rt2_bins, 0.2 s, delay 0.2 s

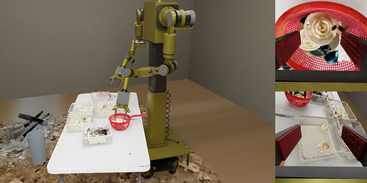R 351 -82 210, 46 70 -55, 89 -32 34, 67. L 378 253 70, 23 21 -95, -94 31 -16, 66. Base. Camera 669 1882 884, -24 -91 -34, -97 25 0

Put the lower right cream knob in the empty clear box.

0 128 128 128 128 128 128 42 130 126 122 127 127 128 52 128 128 128
